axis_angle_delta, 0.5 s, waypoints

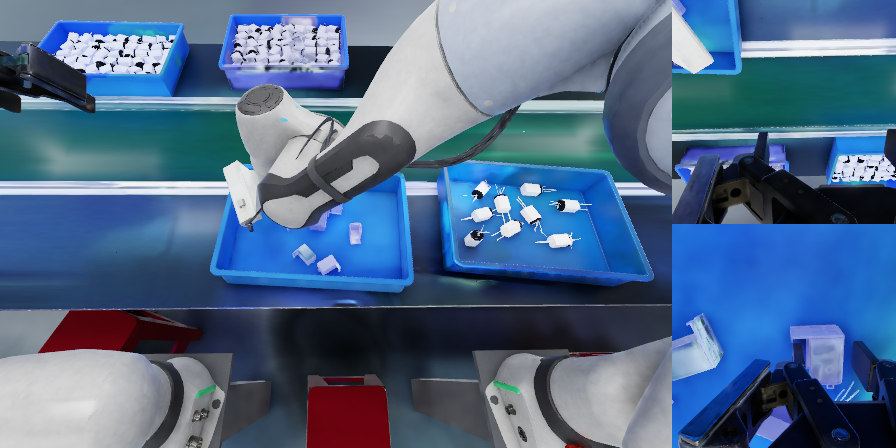R 384 147 27, 1 0 -100, 92 40 0, 42. L 344 399 387, 44 2 -90, -1 100 2, 88. Camera 35 52 655, 46 -2 -89, -1 -100 2

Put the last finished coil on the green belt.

right position: 0.3 -1.0 3.7; rotation: -0.01 0.03 1.00 8.3; gripper: 4.6
left gripper: 8.8
